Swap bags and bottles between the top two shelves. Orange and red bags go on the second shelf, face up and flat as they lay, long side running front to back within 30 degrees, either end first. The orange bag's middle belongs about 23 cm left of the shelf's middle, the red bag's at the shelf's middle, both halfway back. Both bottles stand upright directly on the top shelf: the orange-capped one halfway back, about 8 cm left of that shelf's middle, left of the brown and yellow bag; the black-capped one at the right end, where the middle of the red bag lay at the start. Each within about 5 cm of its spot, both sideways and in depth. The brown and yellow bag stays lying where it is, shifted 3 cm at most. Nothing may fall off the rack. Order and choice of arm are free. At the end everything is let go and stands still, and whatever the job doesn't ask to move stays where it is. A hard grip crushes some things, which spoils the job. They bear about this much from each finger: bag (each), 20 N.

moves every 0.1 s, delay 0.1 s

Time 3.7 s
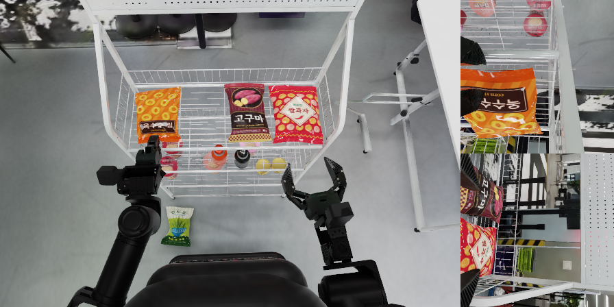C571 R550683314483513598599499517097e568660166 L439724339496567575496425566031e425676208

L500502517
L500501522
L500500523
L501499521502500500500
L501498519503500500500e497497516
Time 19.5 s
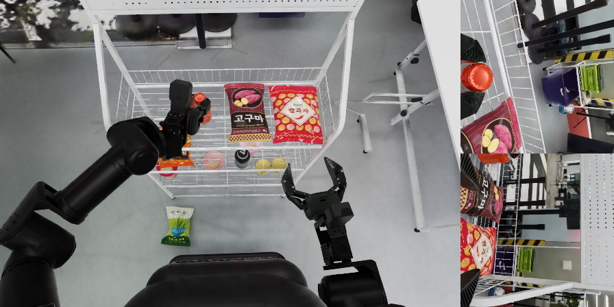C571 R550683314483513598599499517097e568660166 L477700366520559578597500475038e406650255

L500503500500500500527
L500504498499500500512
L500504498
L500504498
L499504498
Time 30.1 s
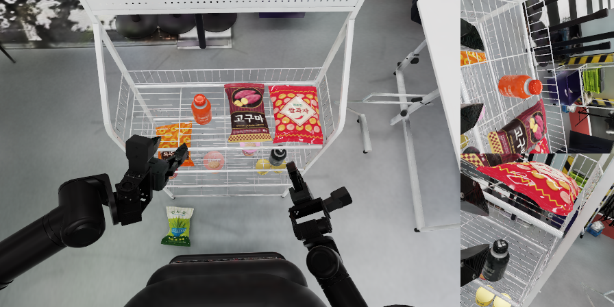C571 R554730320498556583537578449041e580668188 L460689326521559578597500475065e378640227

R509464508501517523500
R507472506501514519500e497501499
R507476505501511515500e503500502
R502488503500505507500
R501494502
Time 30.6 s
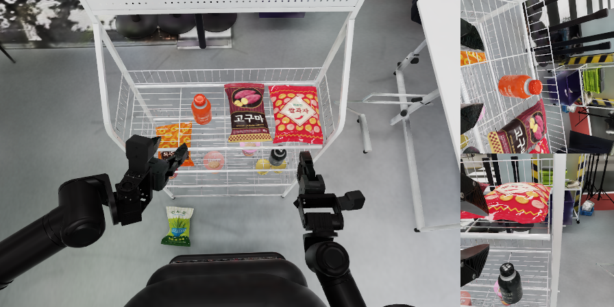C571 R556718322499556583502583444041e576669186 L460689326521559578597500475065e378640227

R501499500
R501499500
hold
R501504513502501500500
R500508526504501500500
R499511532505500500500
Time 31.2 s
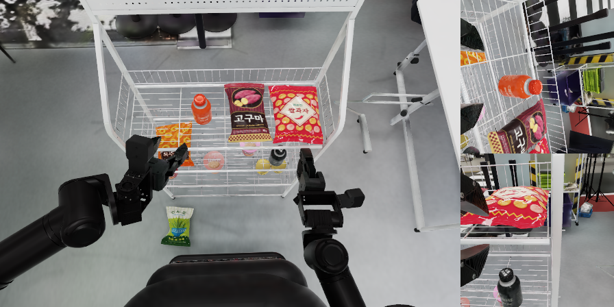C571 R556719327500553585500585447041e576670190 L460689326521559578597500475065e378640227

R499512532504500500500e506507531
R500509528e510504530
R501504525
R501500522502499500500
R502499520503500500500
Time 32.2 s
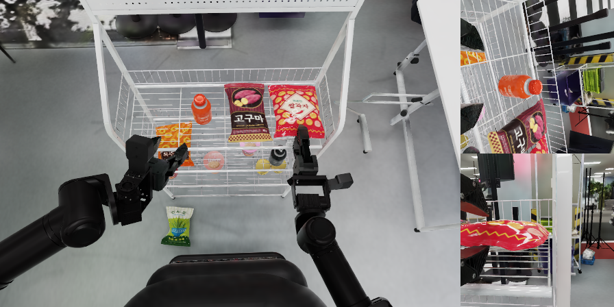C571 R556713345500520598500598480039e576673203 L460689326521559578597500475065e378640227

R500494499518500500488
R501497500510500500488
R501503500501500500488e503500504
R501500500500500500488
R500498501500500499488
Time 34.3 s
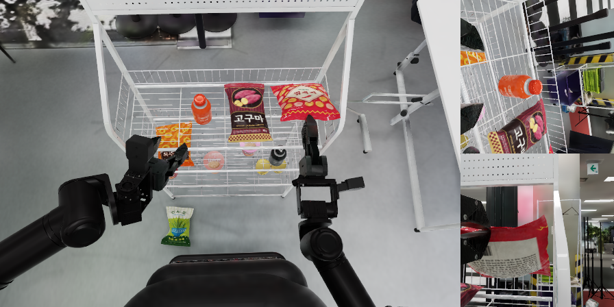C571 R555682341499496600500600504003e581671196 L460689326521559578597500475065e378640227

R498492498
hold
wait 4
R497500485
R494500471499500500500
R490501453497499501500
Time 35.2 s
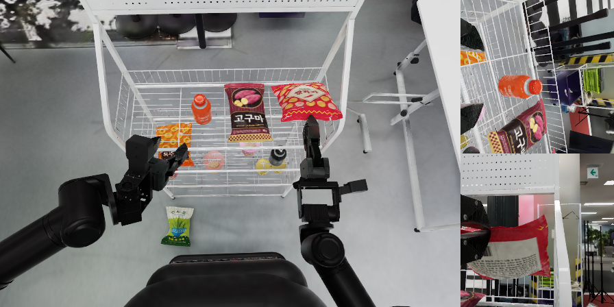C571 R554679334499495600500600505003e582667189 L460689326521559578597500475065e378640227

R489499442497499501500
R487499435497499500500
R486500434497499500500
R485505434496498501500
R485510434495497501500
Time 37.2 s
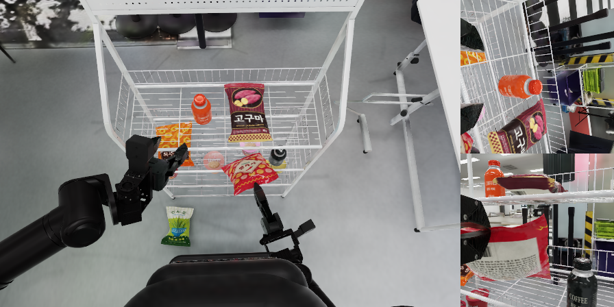C571 R519745312467515593505599486003e570673196 L460689326521559578597500475065e378640227

R488525550491499497500
R490531540486500496500
R490534535482500495500e492501542
R492534527481500494510e495499539
R493531523482499493510
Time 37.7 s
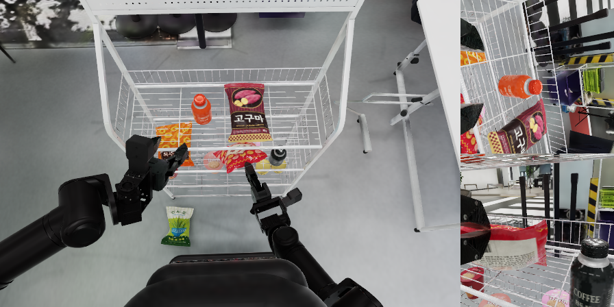C571 R513761331469542585514591461005e562676218 L460689326521559578597500475065e378640227

R495528516484500495507
R494521513487500496500
R496521509487500496500
R496521508486500496500
R496520508486500496500e489490534
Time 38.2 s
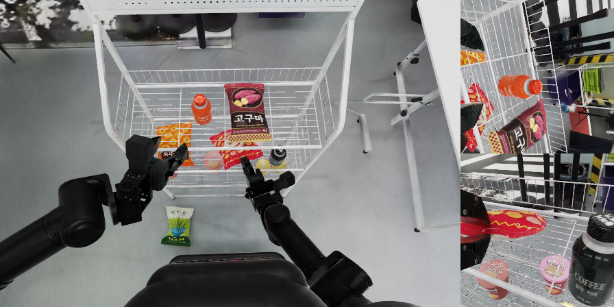C571 R512774337474565571523576439014e557674232 L460689326521559578597500475065e378640227

R496520508487500496500e486487538
R498512505492499497540
R499504500497499499540
R500502497499500500537
R500501498499500500519
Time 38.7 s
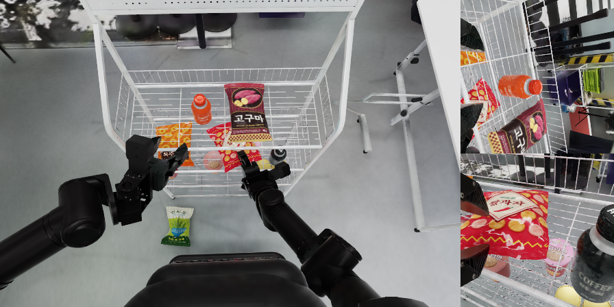C571 R511778339477574564526568431046e553671241 L460689326521559578597500475065e378640227

R500501499499500500509
hold
hold
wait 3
R504498488502500500500
R508496476
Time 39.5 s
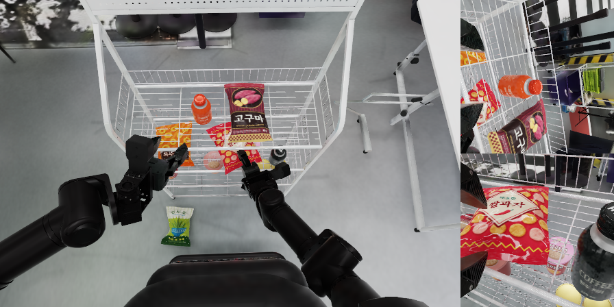C571 R511777338477573564526568431060e556672238 L460689326521559578597500475065e378640227

R511496465503499500500
R509492467506498500500
R514491473511493494500
R518491478515489488500
R523491484517487483500
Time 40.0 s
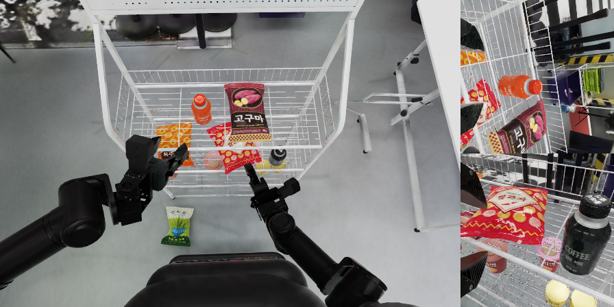C571 R519775325477566571534574442060e567675224 L460689326521559578597500475065e378640227

R523492486517486480500e518497490
R524492491516486477537e514497496
R525493494514487474537
R526491500511487473529
R527492502508488472513
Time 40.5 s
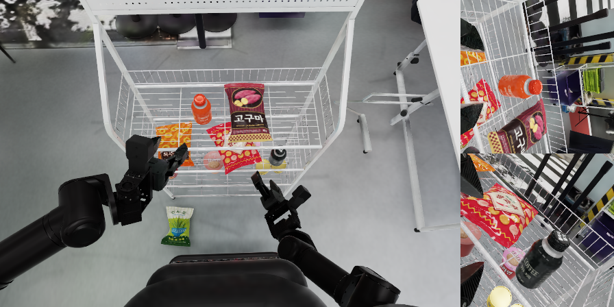C571 R533770322481551584577561480094e576673221 L460689326521559578597500475065e378640227

R528490507507488471500
R524491508505487471500
R525490510503488472500
R523490510503489473500
R515491508503490479500
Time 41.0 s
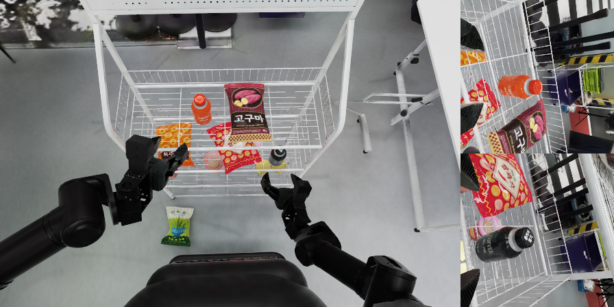C571 R547766326489550586598520501097e584670226 L460689326521559578597500475065e378640227

R511494506501492483500
R505497503500496491500
R499497502e501500497
R496500499e499502495
R497500499
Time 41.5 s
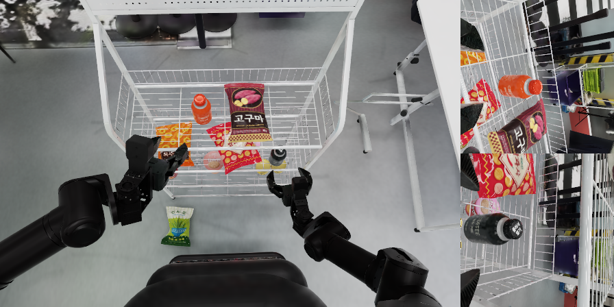C571 R552764328492550586600499510097e589667229 L460689326521559578597500475065e378640227

R496500499
R496500499
R497499499
R497499500
hold
hold
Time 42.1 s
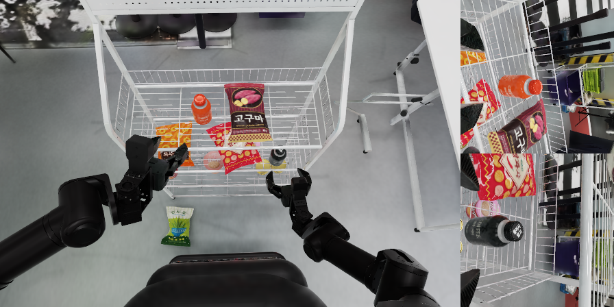C571 R551763328492550586600500510097e588667229 L460689326521559578597500475065e378640227

hold
hold
R500504510500500500461
R500508520500500500461
R502507527500501500465
R504507528500501499479
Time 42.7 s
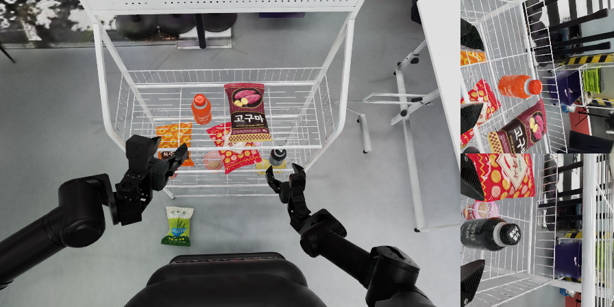C571 R549766334491550586599501510063e583669232 L460689326521559578597500475065e378640227

R503504526500500499495
R504502523
R505500522
R502500521
R502499515501501500460
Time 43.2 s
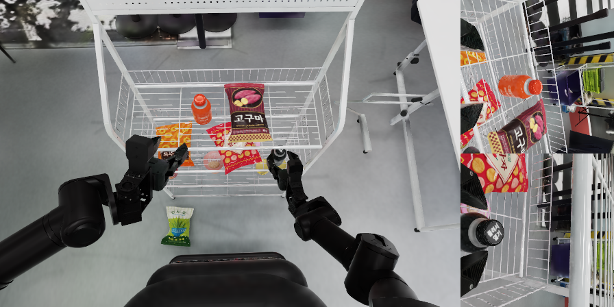C571 R549767344490550586599501511059e575669238 L460689326521559578597500475065e378640227

R504500507500501500460
R504500503500501499460
R502500503500500499465
R502499502500500500465
R502498501500500500465
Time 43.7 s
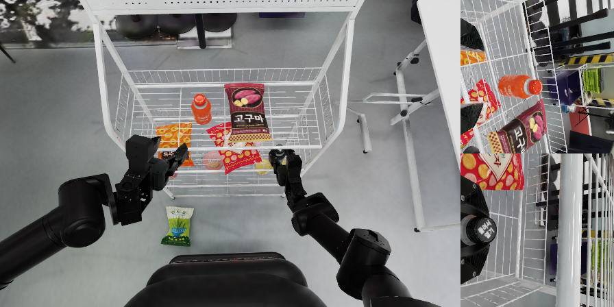C571 R549767347491550586599500510037e572669240 L460689326521559578597500475065e378640227

R502491501
R502485501
R500487503
R497494502
R499498501
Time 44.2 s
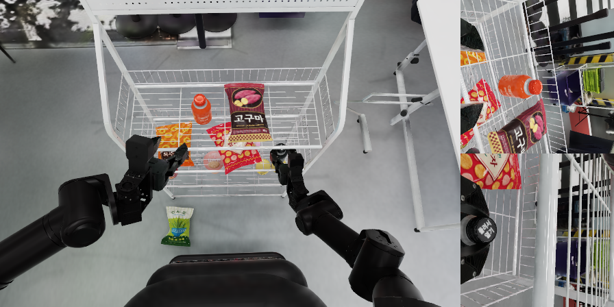C571 R549764347491550586599500510037e578668240 L460689326521559578597500475065e378640227

R500498501
R501498501
R502498501
R502499501
hold
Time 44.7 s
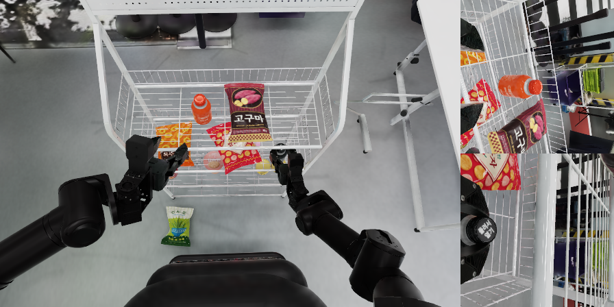C571 R549763347491550586599500510037e579668238 L460689326521559578597500475065e378640227

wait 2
R500497487
R501495474
R501493454
R499489443
R498475444
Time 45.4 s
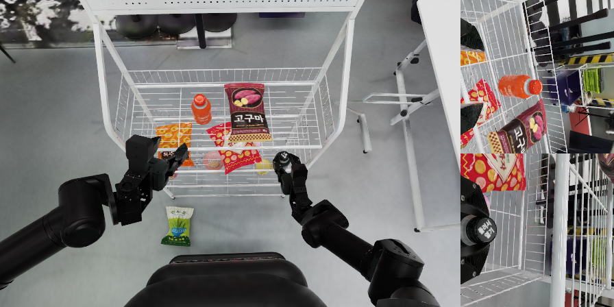C571 R552760332493550586600499509037e591664231 L460689326521559578597500475065e378640227

R497462450500500501490
R497445472e542471478
R494438486499500502490e538468485
R497430500
R497430502501501501490
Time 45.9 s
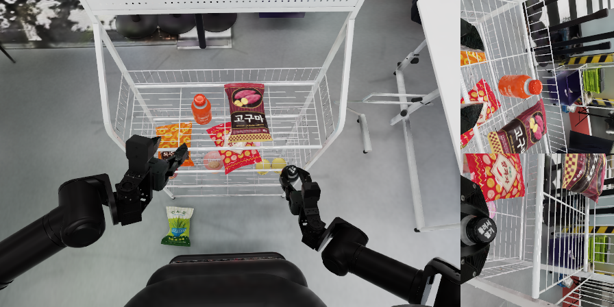C571 R554738318494551586600499507037e610652222 L460689326521559578597500475065e378640227

R497431500
R497429502502501501490
R498430505
R497431508501500501490
R501445529
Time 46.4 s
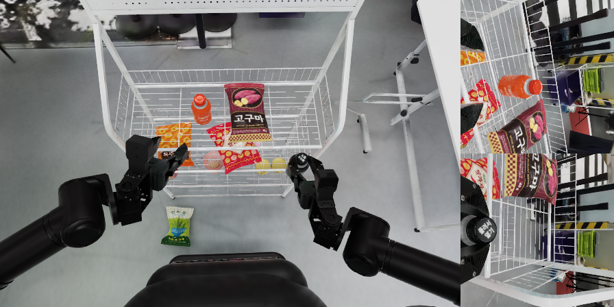C571 R555706319496551586600500504037e621636224 L460689326521559578597500475065e378640227

R501459549e498500514
R505480562e488518519
R507494567
R510503566
R510501566
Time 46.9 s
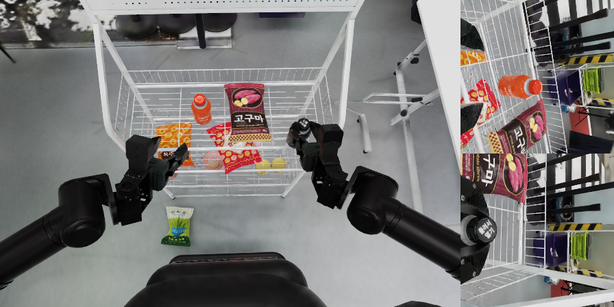C571 R554695344495551586600501506037e619637232 L460689326521559578597500475065e378640227

R509502554
R508502543
R506507526
R504509514e489510506
R501513506e491511502
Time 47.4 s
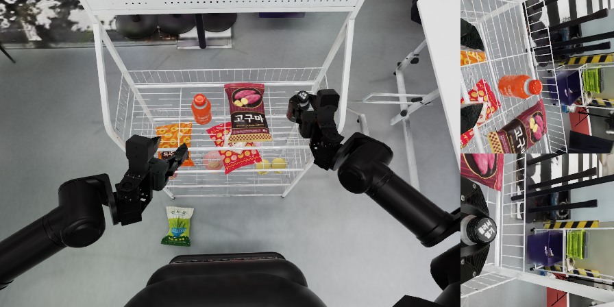C571 R556698365495550587600500505037e610644243 L460689326521559578597500475065e378640227

R501514504
R502509502500501500530
R501504501500501500530
R500501501500501500526
R501502500500500499512
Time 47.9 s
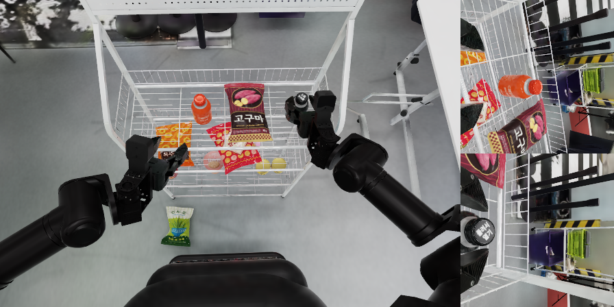C571 R556701367496550587600501504062e607646243 L460689326521559578597500475065e378640227

R501502499
R501502499
R501502499
R501502499
R501502499
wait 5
R500496488
R500491476
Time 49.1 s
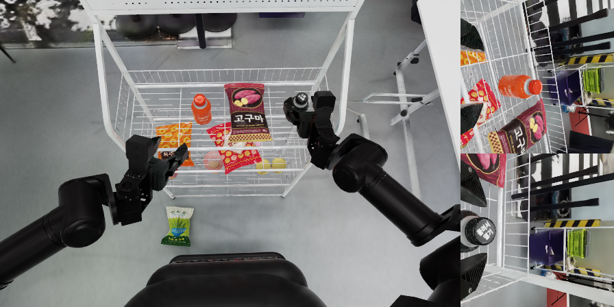C571 R557701365497550587600499504065e609645241 L460689326521559578597500475065e378640227

R497485466
R496481462
R494482458
R493483457
R490485452
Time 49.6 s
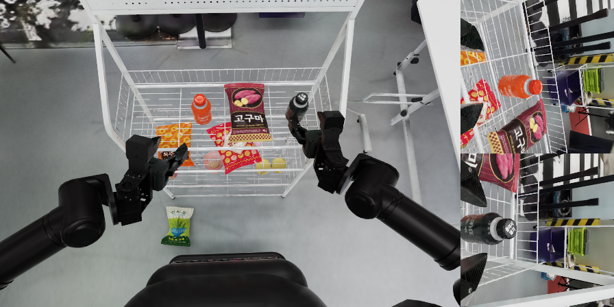C571 R558695348497550587600499504065e617639233 L460689326521559578597500475065e378640227

R489485448
R488488455e511485479
R489492463e507489484
R494494481
R497497494
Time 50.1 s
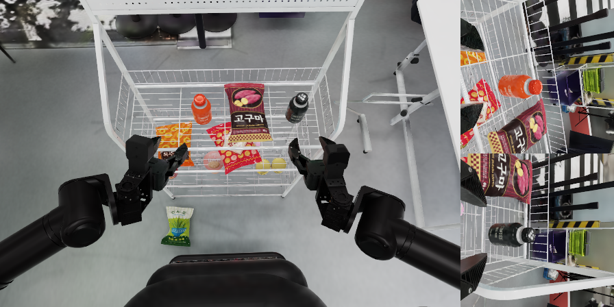C571 R555689326496550587600499505065e624631224 L460689326521559578597500475065e378640227

R499498500
R500498501
R500498501
R500498501
R500498501
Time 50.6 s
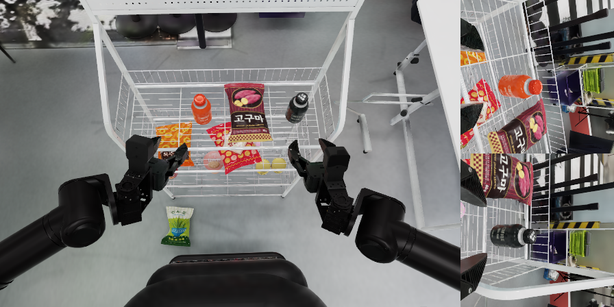C571 R555689326496550587600500504065e624630223 L460689326521559578597500475065e378640227

hold
hold
hold
hold
hold
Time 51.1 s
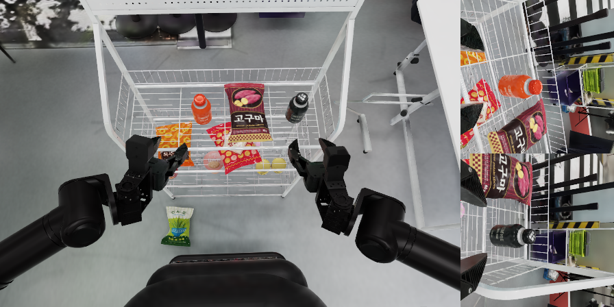C571 R555689326496550587600500504065e624630223 L460689326521559578597500475065e378640227

hold
hold
hold
hold
hold
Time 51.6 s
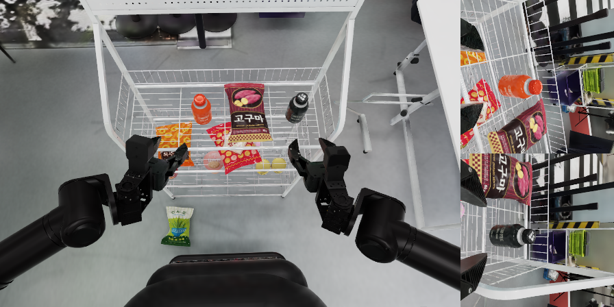C571 R555689326496550587600500504065e624630223 L460689326521559578597500475065e378640227

done
